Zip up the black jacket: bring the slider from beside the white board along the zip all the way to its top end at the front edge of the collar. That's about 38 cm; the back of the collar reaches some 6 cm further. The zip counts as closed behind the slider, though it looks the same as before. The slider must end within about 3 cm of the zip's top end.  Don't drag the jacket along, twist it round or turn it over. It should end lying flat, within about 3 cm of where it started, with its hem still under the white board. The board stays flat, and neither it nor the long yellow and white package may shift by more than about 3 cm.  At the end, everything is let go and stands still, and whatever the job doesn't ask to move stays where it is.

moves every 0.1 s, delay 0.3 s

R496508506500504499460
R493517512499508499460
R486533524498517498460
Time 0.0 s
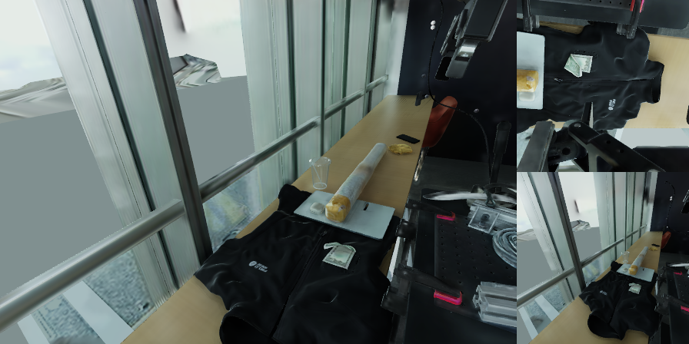C525 R578517362474596495458484411088e695439299

R480546534498523497460
R475561544497530495463
R471571550496534494472
R468577552495536493481
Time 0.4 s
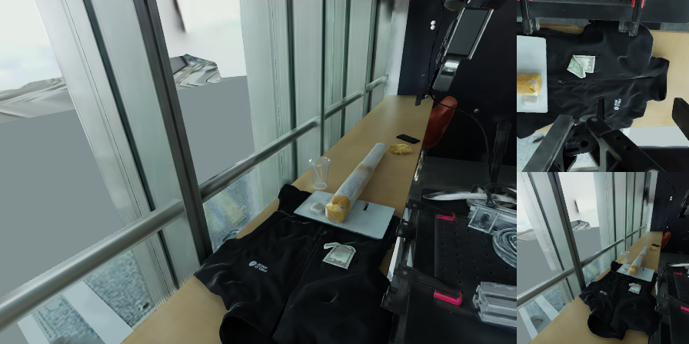C525 R575523366474597497448483416058e689435302

R466581554495537493490
R464581554495538493500
R462582554494538494500
R462584553494538494500
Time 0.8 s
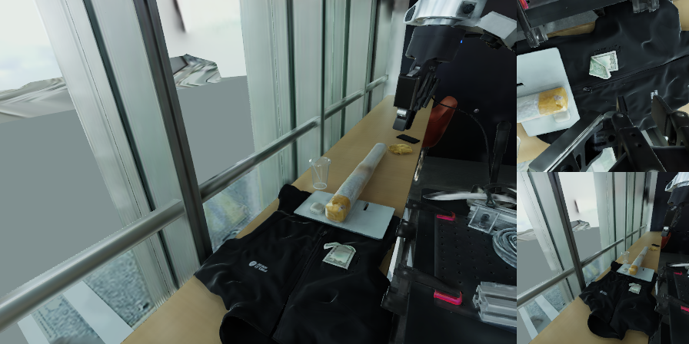C525 R569544379479598502422485439029e667427313

R463585553495538495500
R465587552495538494500
R466588551496538494500
R468590550496538494500
